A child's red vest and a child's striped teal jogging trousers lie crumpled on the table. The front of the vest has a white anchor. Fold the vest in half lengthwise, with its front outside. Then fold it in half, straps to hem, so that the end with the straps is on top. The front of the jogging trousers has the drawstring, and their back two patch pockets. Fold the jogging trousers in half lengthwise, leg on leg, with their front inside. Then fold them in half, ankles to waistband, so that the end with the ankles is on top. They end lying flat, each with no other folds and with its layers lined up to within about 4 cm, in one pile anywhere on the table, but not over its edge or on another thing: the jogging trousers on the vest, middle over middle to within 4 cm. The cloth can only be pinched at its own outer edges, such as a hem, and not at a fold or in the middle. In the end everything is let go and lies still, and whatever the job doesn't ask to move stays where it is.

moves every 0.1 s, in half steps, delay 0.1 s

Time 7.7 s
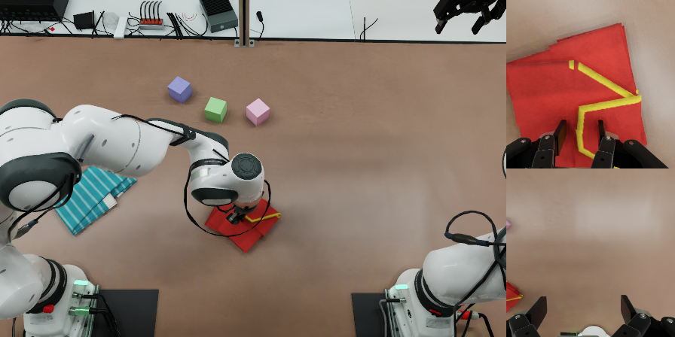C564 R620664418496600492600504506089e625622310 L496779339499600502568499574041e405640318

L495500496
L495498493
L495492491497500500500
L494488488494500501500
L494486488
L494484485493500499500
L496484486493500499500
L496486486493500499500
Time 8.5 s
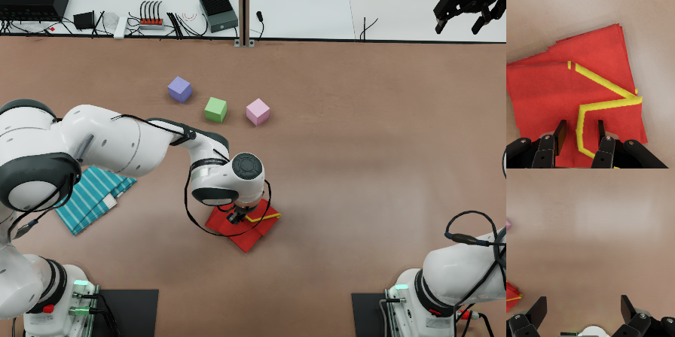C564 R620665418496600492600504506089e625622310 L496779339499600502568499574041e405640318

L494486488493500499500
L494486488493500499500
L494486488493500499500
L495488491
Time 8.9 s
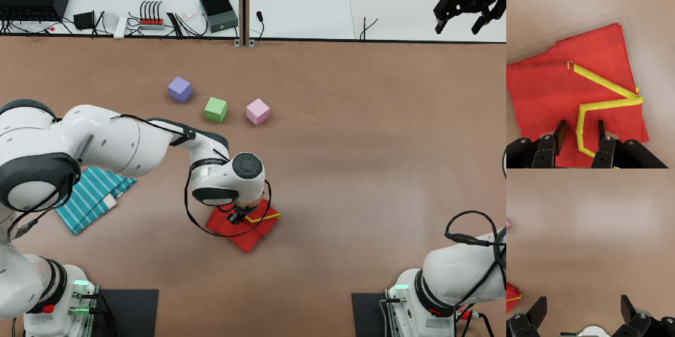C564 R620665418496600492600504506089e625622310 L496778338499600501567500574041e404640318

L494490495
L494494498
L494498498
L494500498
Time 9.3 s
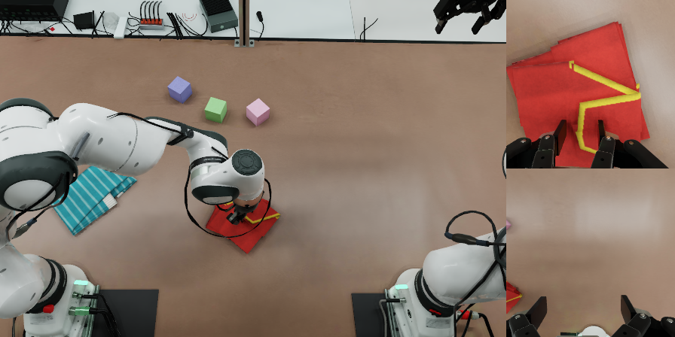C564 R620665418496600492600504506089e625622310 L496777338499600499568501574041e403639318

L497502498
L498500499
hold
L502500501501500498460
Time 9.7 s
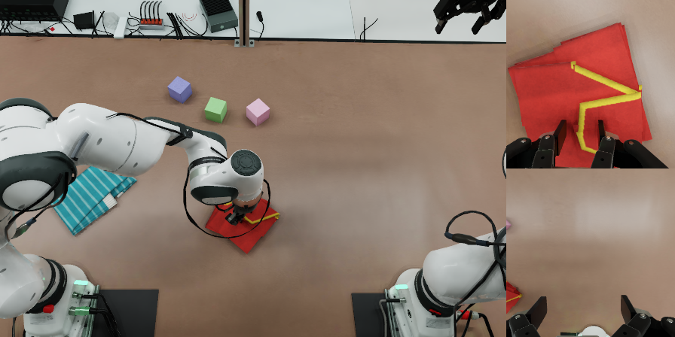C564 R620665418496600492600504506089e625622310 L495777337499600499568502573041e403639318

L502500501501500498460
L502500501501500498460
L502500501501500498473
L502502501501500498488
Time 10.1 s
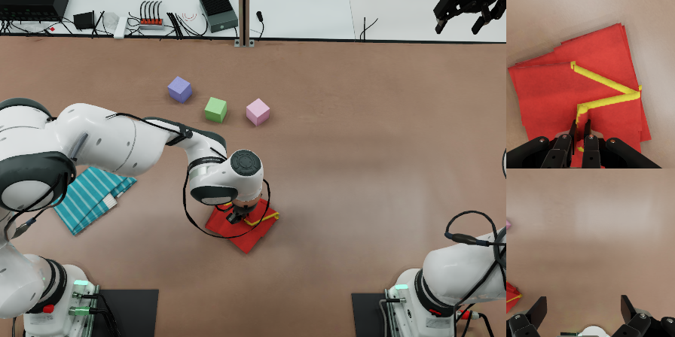C564 R620665418496600492600504506089e625622310 L495777337499600499568501573012e403639318

L502502501501500498487
L502502501500500500487
hold
hold
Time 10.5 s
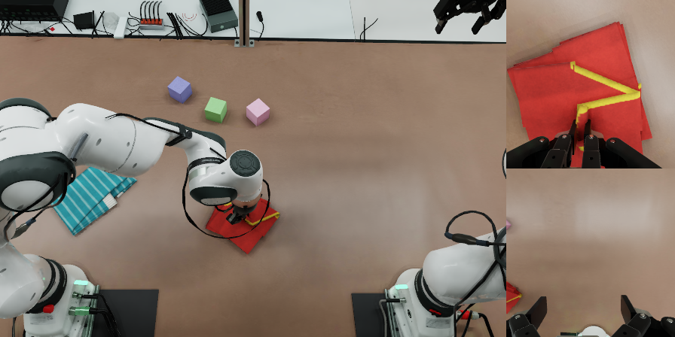C564 R620665418496600492600504506089e625622310 L495777337500600499568501573012e403638317

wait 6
L502488504
L502474504
L502434507503500502490
L499396507503500505490
L498354512511518512490
L497326513519536518490
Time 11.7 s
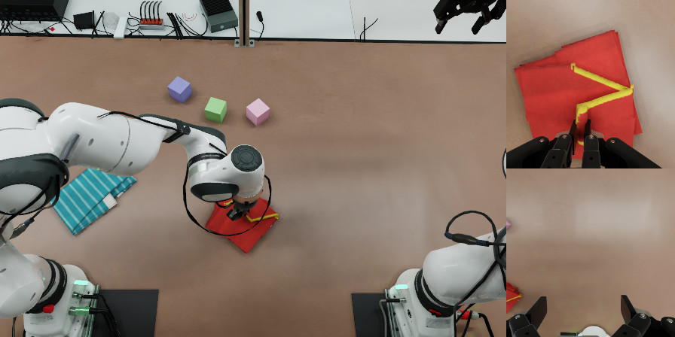C564 R620665418496600492600504506089e625622310 L495767339497600502569501572012e400635314

L497318516528556522490
L499322520532568523490
L503340528539578521490
L505356535542580518490
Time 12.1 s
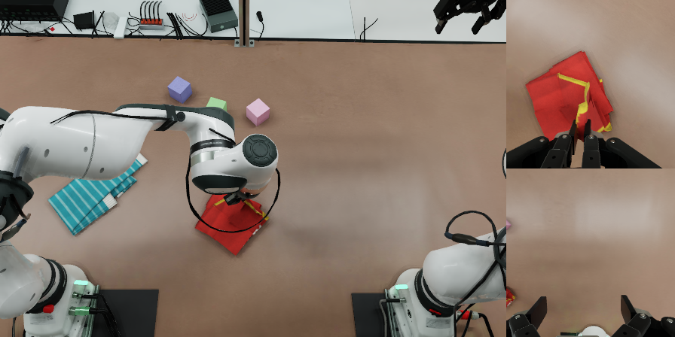C564 R620665418496600492600504506089e625622310 L495737343490597521591500542012e393627302

L506368541543582514490
L505374545544584509490
L502378548545584505490
L500380548543586501490
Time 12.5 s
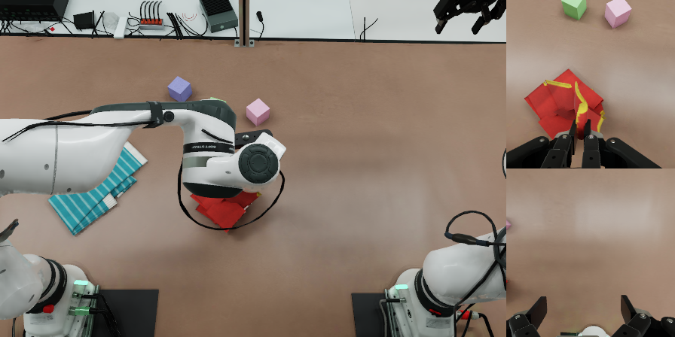C564 R620665418496600492600504506089e625622310 L498720348499592539600499506012e387623294

L496382550542588495490
L492382558542588493490
L488380562539588490490
L488382560533586488490
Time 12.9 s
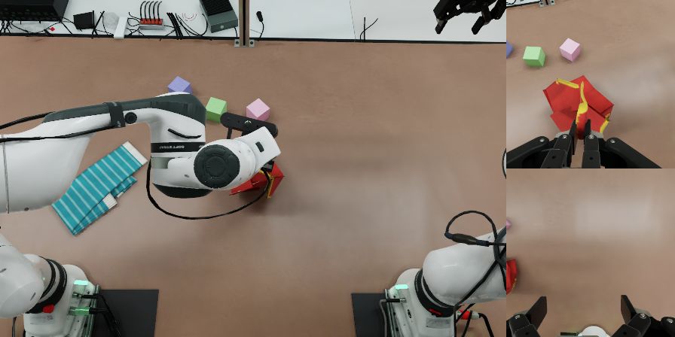C564 R620665418496600492600504506089e625622310 L500702355524583551592498460012e376619283

L492392552520580491490
L493418538512560494490
L502428530508556496490
L512446514504548498490
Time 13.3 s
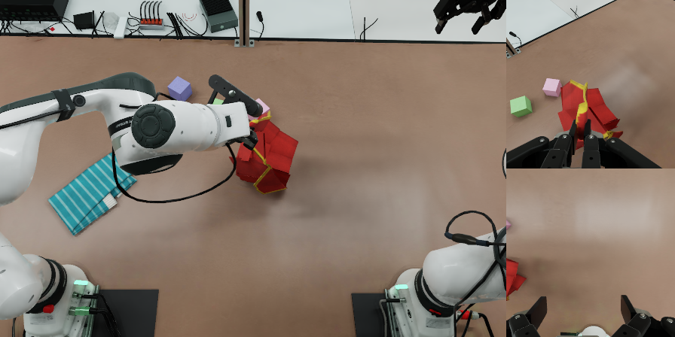C564 R620665418496600492600504506089e625622310 L498686365546577544569500428012e367618279

L518440522502552497490
L520442523501546498490
L521426537501552498490
L522436530500544500490
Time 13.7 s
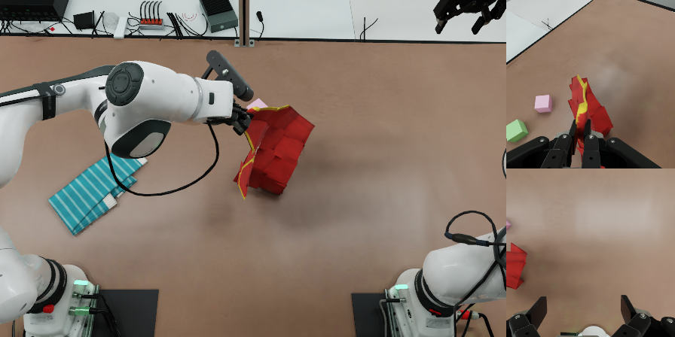C564 R620665418496600492600504506089e625622310 L497677370556576532549500413012e365618281

L527420550500556500490
L535408569500566500490
L538402590500568500490
L545402607502564501490
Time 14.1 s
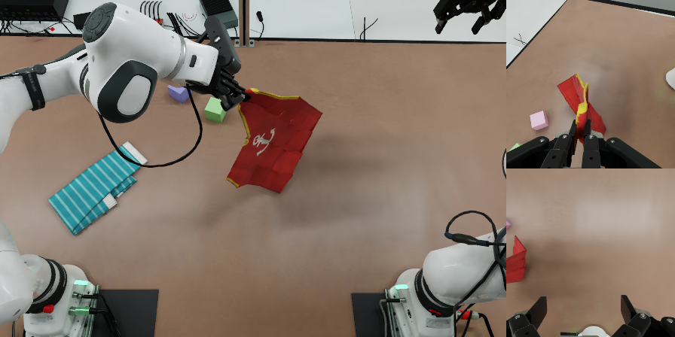C564 R620665418496600492600504506089e625622310 L495663378564576512520499402012e367618288

L551418610502546501490
L554434605502532501490
L553454597502518501490
L547466589502510501490
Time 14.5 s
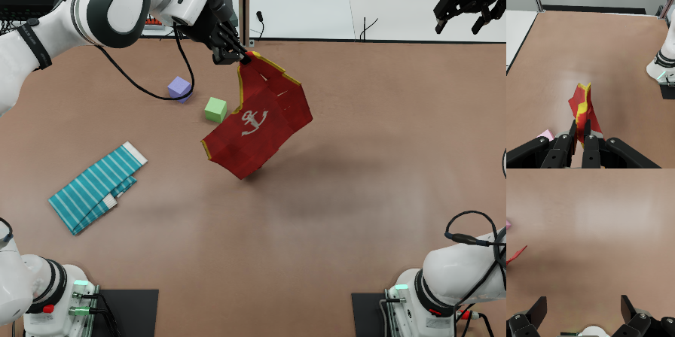C564 R620665418496600492600504506089e625622310 L498653389565576502504499400011e376620297

L537474576
L530478565
L524486550
L523492539
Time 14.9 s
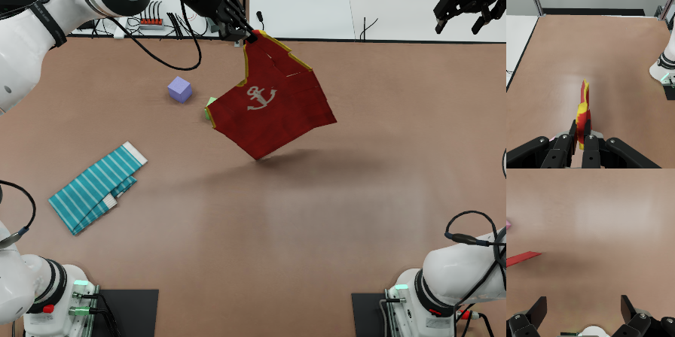C564 R620665418496600492600504506089e625622310 L500648398565576502503500400011e383623304

L520500526
L518504519
L517508514
L516508512
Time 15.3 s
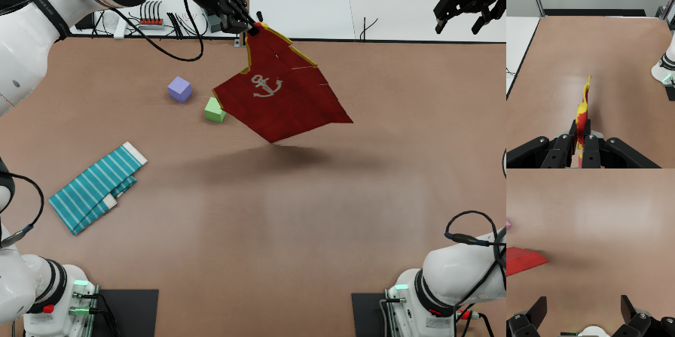C564 R620665418496600492600504506089e625622310 L501647400565576502503500400011e385625306

L514508511
L514510511
L513510513
L510508510
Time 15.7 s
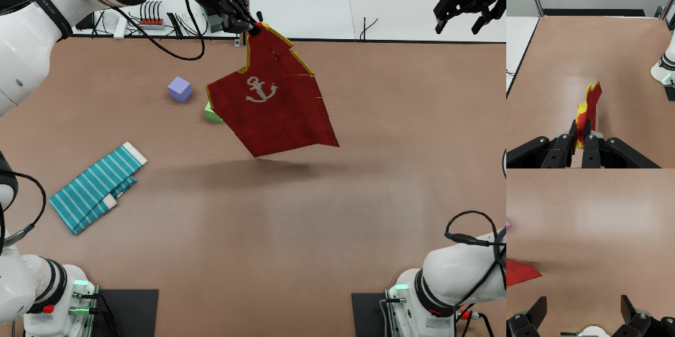C564 R620665418496600492600504506089e625622310 L502648401565576501502500400011e386625307

L507502508
hold
L498496499
L495496496
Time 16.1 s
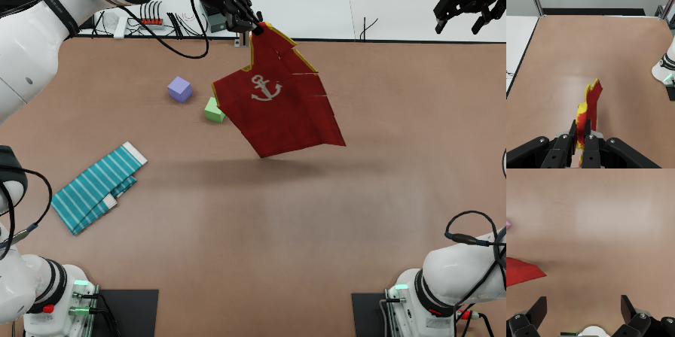C564 R620665418496600492600504506089e625622310 L503648402565576501502500400011e388626308

L495498496
L495500496
L497500495
L497500495
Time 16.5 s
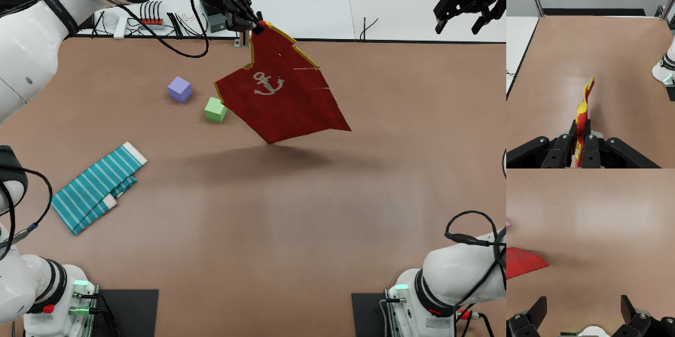C564 R620665418496600492600504506089e625622310 L503648402565576501502500400011e388626308

L497500495
L497500495
L497500495
L497500495
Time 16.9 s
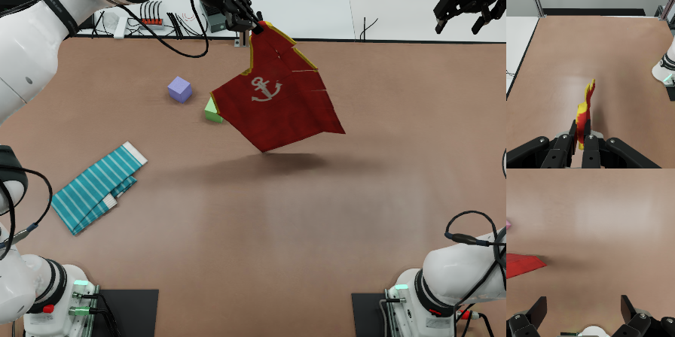C564 R620665418496600492600504506089e625622310 L503648402565576501502500400011e388626308

L497500495
L498502496
L498502496
L498504496
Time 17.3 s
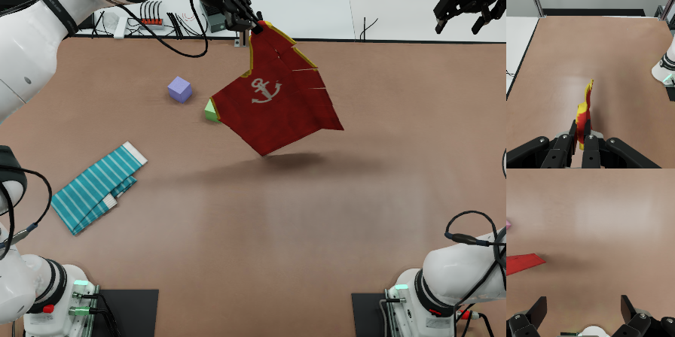C564 R620665418496600492600504506089e625622310 L503648402565576501502500400011e387626308

hold
hold
hold
hold
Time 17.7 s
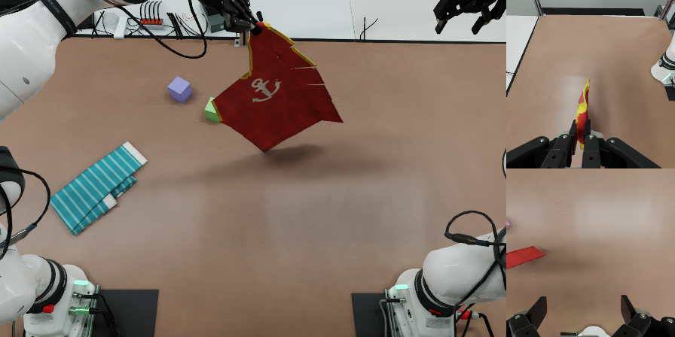C564 R620665418496600492600504506089e625622310 L502648401564576501502499400011e387626308

L504498501
L504498501
L504498501
L503498502
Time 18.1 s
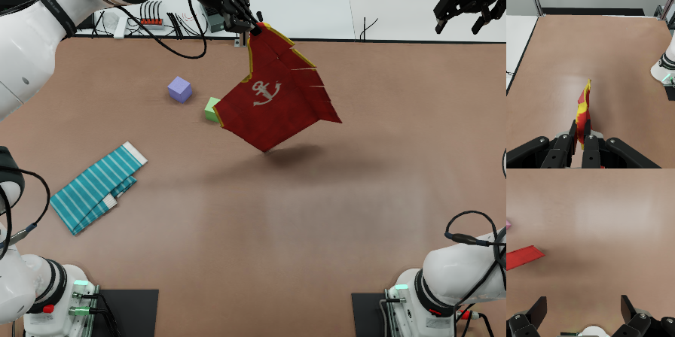C564 R620665418496600492600504506089e625622310 L502648401564576500502499400011e387626308

L503498502
L502500504
hold
hold
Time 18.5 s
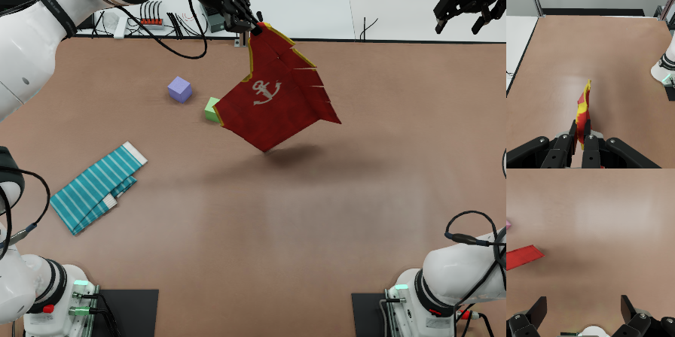C564 R620665418496600492600504506089e625622310 L502648401565576501502499400011e387626308

hold
hold
hold
hold
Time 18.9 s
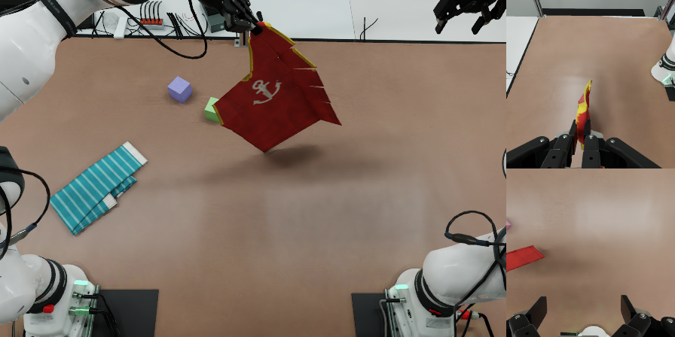C564 R620665418496600492600504506089e625622310 L502648401565576501502499400011e387626308

hold
hold
hold
hold
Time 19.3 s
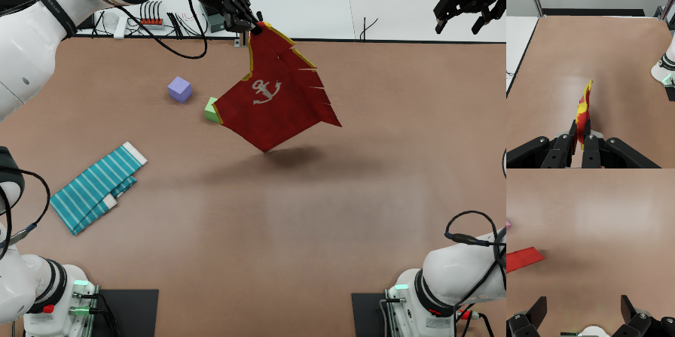C564 R620665418496600492600504506089e625622310 L502648401565576501502499400011e387626308

hold
hold
hold
hold
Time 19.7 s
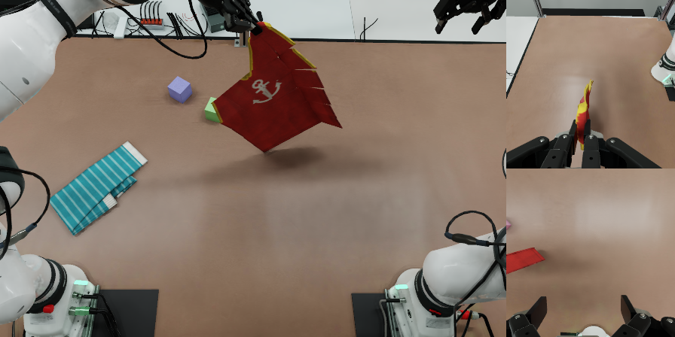C564 R620665418496600492600504506089e625622310 L502648401565576501502499400011e387626308

hold
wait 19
L498498499500500503490
L496500499502500507490
L490502500506500512490
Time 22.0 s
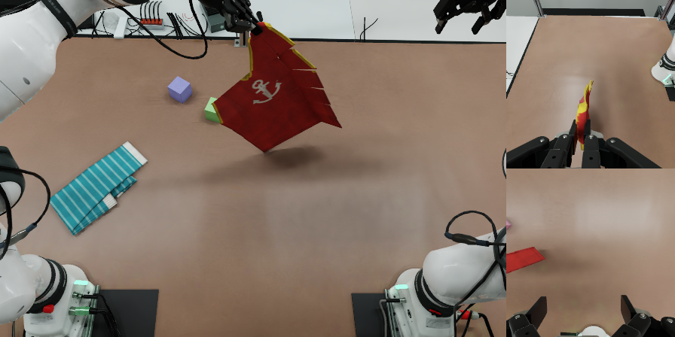C564 R620665418496600492600504506089e625622310 L502648402564577502502501400011e387626308

L484506497505498519490
L475508496507498529490
L470508496508496535490
L466508498512494540490
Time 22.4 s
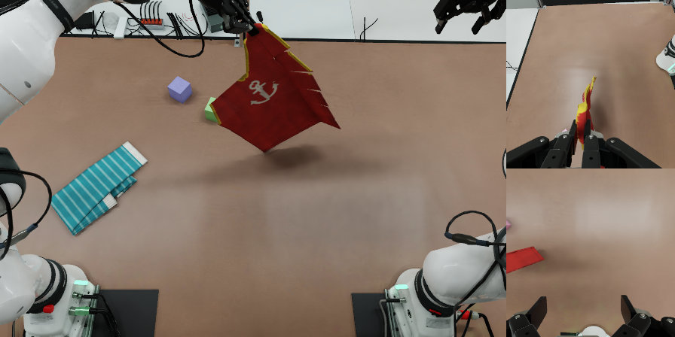C564 R620665418496600492600504506089e625622310 L499649401553584506500507400011e389626308

L463510498513492544490
L462512500514490547490
L460512502514488547490
L458512505517486547490
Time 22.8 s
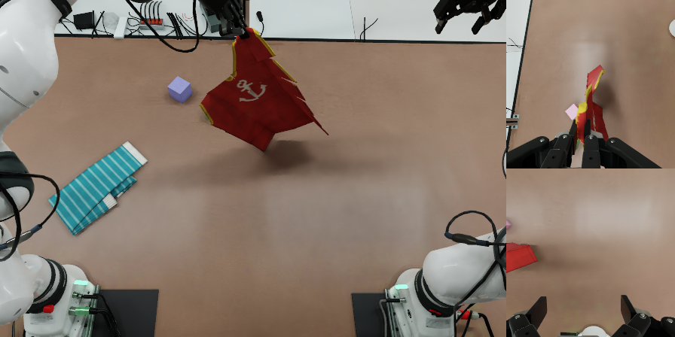C564 R620665418496600492600504506089e625622310 L493651400533593514500515401011e393628308

L457512506517486547490
L455510505517484547490
L453508504517482547490
L462514493514484537490
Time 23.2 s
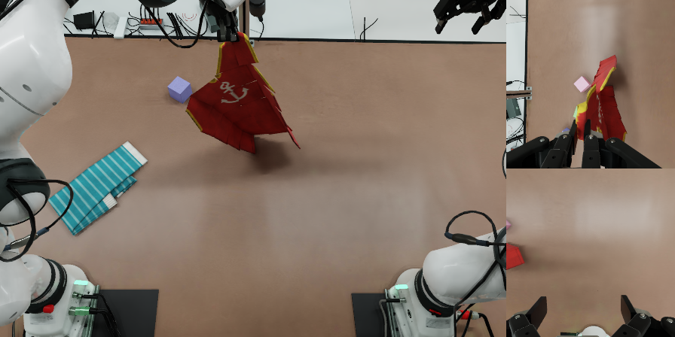C564 R620665418496600492600504506089e625622310 L487652399512597523499523403011e397630308

L472522480512486527490
L482530465507490516490
L480538451504492511490
L485542442503494505490
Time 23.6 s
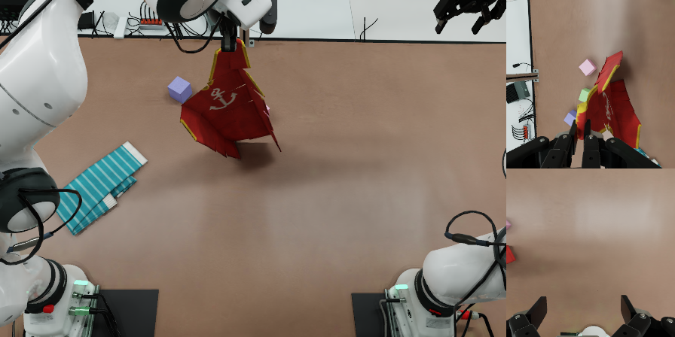C564 R620665418496600492600504506089e625622310 L488656395501596529500529404011e399631305

L486544438502494504490
L493544435
L500544436
L512542443502496501490
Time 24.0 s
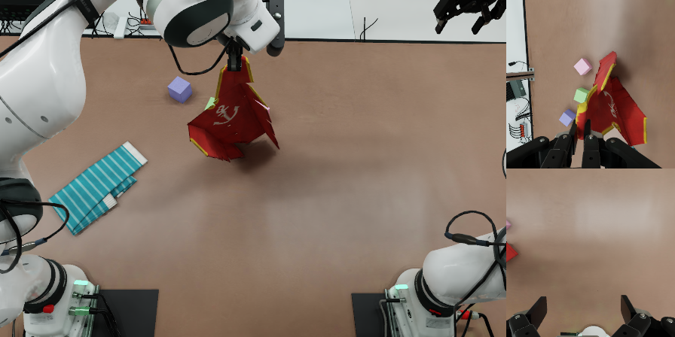C564 R620665418496600492600504506089e625622310 L491662388500596529500529404011e398628301

L518542448
L523540452
L526538454504496501490
L529540451504496501490
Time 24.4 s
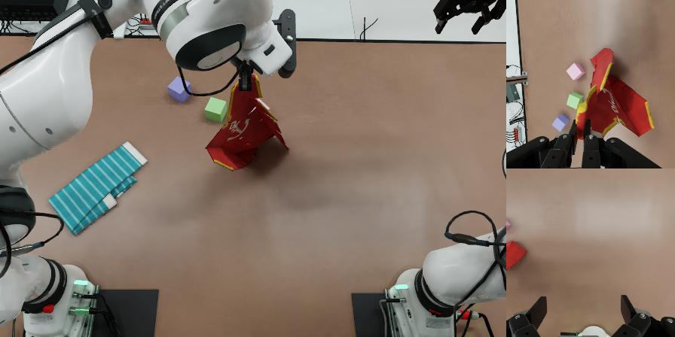C564 R620665418496600492600504506089e625622310 L497667382500596529500529404011e398628299

L531546448504496501490
L532556441
L531564435
L531570430503494502490
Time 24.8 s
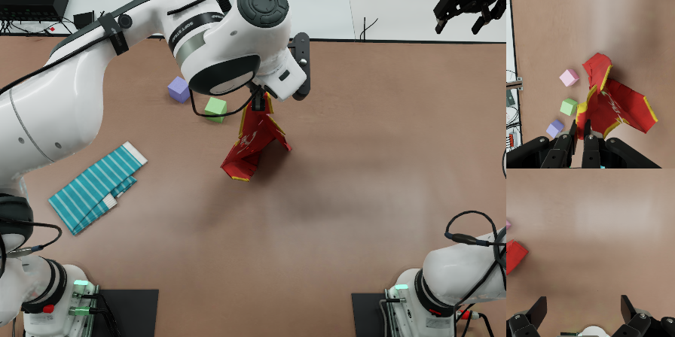C564 R620665418496600492600504506089e625622310 L504674373501595530500530405011e399628297

L530572427503494502490
L522584412
L513596400
L502606389
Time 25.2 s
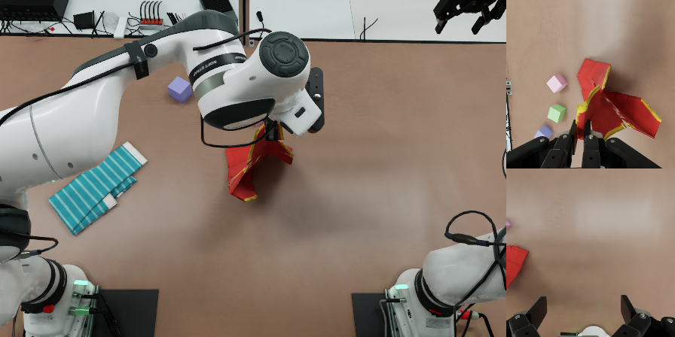C564 R620665418496600492600504506089e625622310 L512686360500595530501530405011e400628294

L491610383
L480608381
L473604381
L468602383510498500490
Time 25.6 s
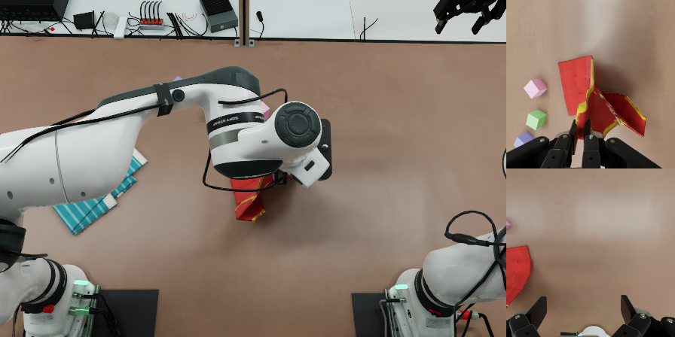C564 R620665418496600492600504506089e625622310 L515704342499595530501530405011e400627290

L466602386513498500490
L468604387518498499490
L468606387520496501490
L471606389523496500490
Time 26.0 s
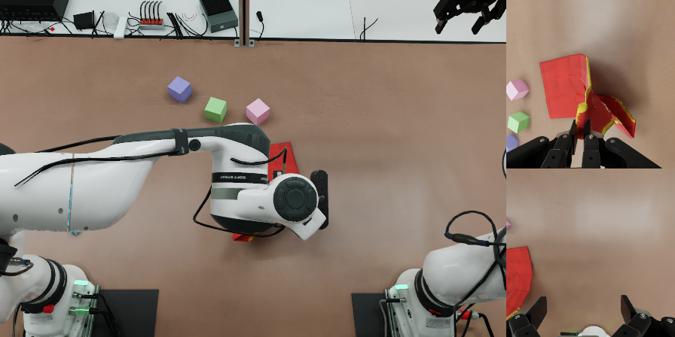C564 R620665418496600492600504506089e625622310 L515720324499593537500537407011e400627286

L477606392523496500490
L484610395524498499490
L489616399526498500490
L492618401526496500490
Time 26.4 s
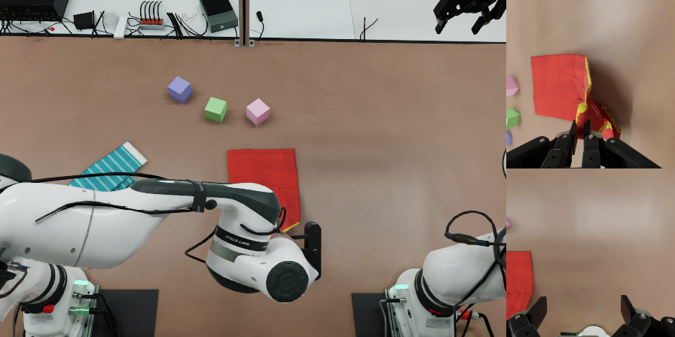C564 R620665418496600492600504506089e625622310 L513736306499588547500547412011e404629281

L495620401526496500490
L495618404526496500490
L499614405526496500490
L503608407523496500490
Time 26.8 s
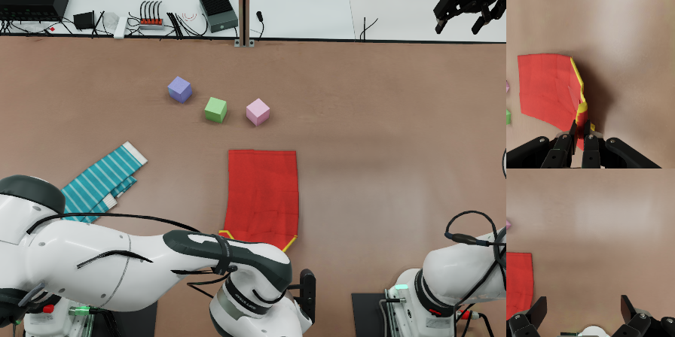C564 R620665418496600492600504506089e625622310 L513755288500583557500557417011e414636274

L506606410521496499490
L508592422517494501490
L508578435513494500490
L508554458510494500490
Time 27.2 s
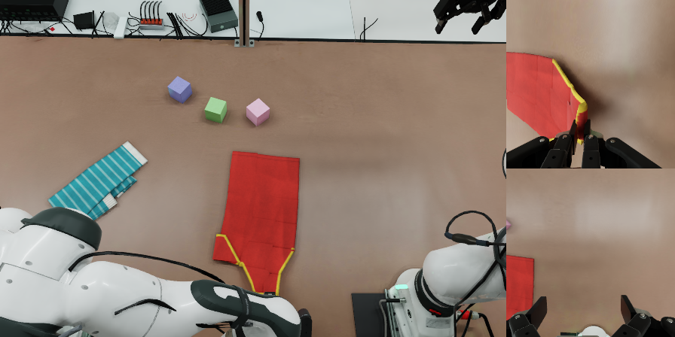C564 R620665418496600492600504506089e625622310 L513771273499579562500562421011e422646267

L507534478508496499490
L504512495507496498490
L501498506507496498490
L497492507507496498490
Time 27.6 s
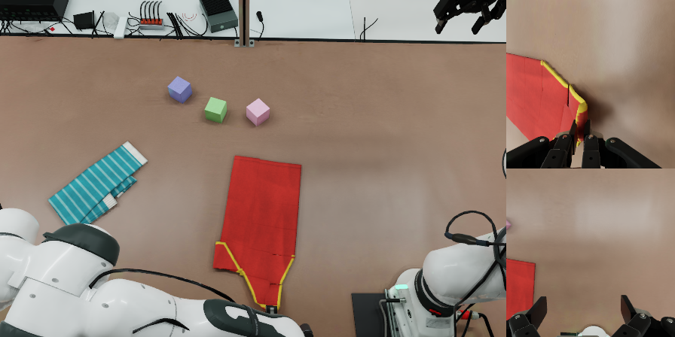C564 R620665418496600492600504506089e625622310 L514776269499578562500562422011e426651263

L494492508507496498490
L493494509506496499490
L491494508506496499490
L492496507
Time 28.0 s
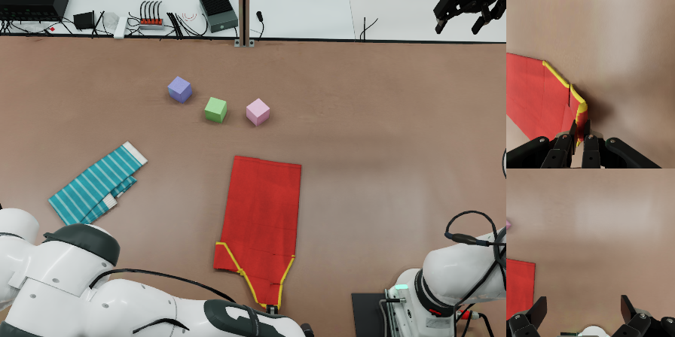C564 R620665418496600492600504506089e625622310 L514776270499577563501563423011e426651263

L495498503
hold
hold
hold
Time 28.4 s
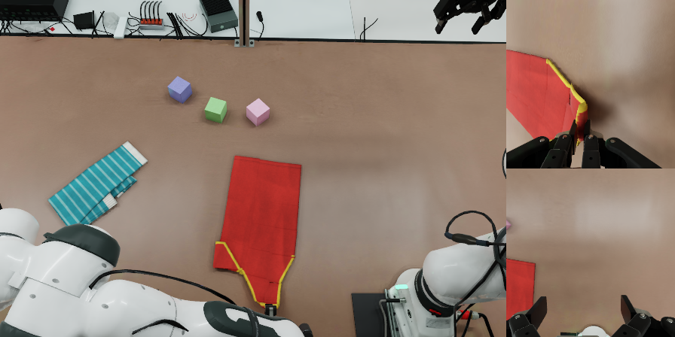C564 R620665418496600492600504506089e625622310 L514775270498576565502565424011e426651263

hold
L499500502500500500533
L499500502500500500533
L499500502500500500533
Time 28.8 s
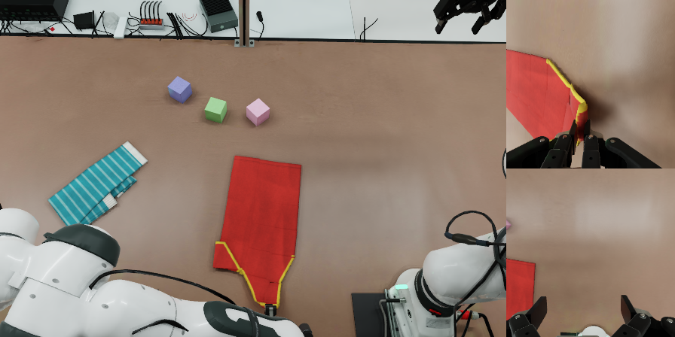C564 R620665418496600492600504506089e625622310 L514775270498576565502565424020e426651263

L499500502500500500524
L499500502500500500511
L499502502
hold
